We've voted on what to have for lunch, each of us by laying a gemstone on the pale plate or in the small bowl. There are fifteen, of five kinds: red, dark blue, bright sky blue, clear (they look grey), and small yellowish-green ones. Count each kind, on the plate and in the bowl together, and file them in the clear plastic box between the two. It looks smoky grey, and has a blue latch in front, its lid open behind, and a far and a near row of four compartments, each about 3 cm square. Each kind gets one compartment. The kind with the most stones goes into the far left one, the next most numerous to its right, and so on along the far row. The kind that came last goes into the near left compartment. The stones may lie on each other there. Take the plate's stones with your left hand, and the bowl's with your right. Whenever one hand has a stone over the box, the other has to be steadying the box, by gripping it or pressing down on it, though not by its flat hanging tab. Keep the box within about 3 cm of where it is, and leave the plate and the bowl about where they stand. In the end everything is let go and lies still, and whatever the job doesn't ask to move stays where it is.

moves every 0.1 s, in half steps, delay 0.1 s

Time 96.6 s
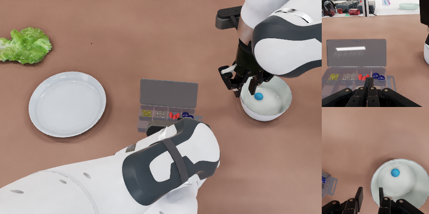C559 R548696378499600497596501527031e616570304 L506708364508550586600500490001e441589260

R556516531505490498500
R532520516
R514522508
R500512500
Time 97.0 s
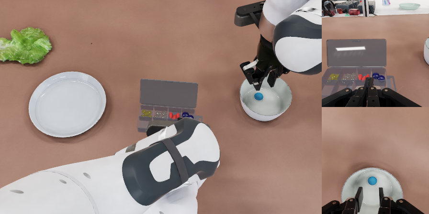C559 R556700382500600499595500531031e619570304 L506708364508550586600500490001e441589260

R499504502
hold
hold
hold
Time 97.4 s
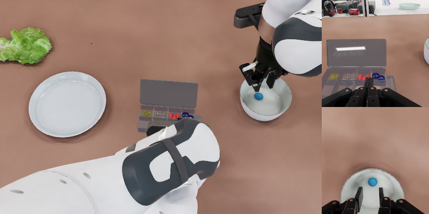C559 R556700382500600500595500532031e619572305 L506708364508550586600500490001e441589260

hold
R503518499
R503532499
R500540500
R499532502
R498518504
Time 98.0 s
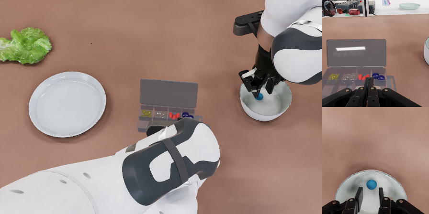C559 R556707382500600499595500532031e618574307 L506708364508550586600500490001e441589260

R498514504
R499516502
R501516503
R499516502
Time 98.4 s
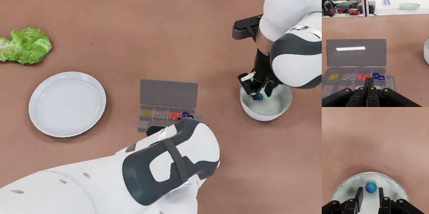C559 R556710382500600499595500532031e618575308 L506708364508550586600500490001e441589260

R499514502
R497510501
R499504502
hold
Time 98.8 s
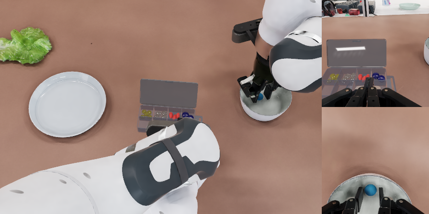C559 R556712382500600500595500532031e617576309 L506708364508550586600500490001e441589260

hold
hold
R499500502500500500468
R499500502500500500468
R499500502500500500471
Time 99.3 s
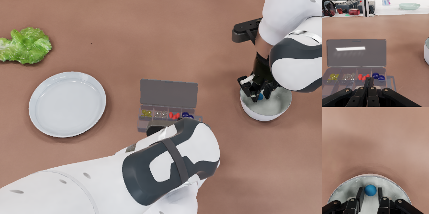C559 R556711382500600500595500532020e617576309 L506708364508550586600500490001e441589260

R500500500500500500480
R500482500500500500480
R500464500500500500480
R497430497
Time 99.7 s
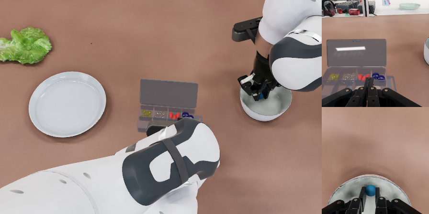C559 R556707383501600500595499531020e618573306 L506708364508550586600500490001e441589260

R493412491
R472430475495504502490
R449458461490508502490
R416494447486516503490
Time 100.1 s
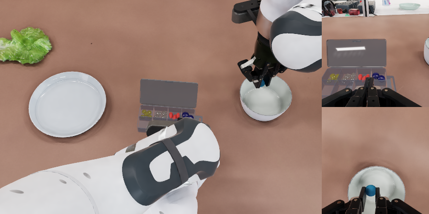C559 R551695378500600497596501529020e616570303 L506708364508550586600500490001e441589260

R396504444483520504490
R379510452479524504490
R378514465477526503490
R378512491478526499490
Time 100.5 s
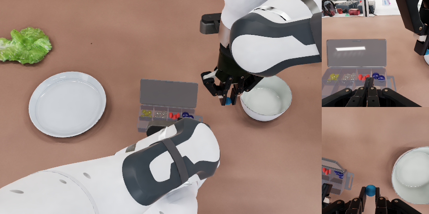C559 R527697368496599484599506511020e607577306 L506708364508550586600500490001e441589260

R376510505481526498490
R371506512488524497490
R373502513493522497490
R388502491497516497490
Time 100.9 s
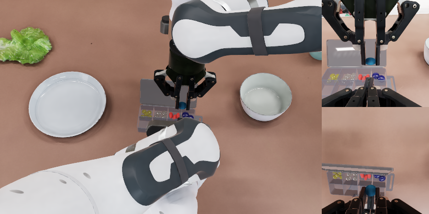C559 R501699369494597477600504492020e592594309 L506708364508550586600500490001e441589260

R405502472497510497490
R438516467
R461530474
R487534490
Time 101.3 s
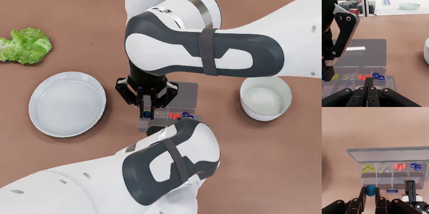C559 R487703362495597476599502488020e581606307 L506708364508550586600500490001e441589260

R494526498
R499506502
hold
R497496501
